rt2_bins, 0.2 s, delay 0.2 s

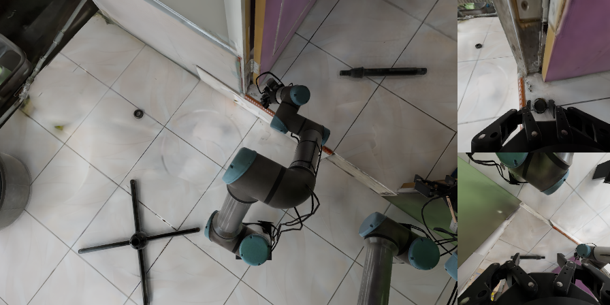R 262 -229 590, 48 0 -88, 1 100 1, 87. L 676 242 201, 31 35 -88, 74 -67 0, 45. Camera 196 344 1480, 16 6 -99, 1 -100 -6

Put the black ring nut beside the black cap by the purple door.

0 128 128 128 128 128 128 1 125 126 148 128 129 128 29
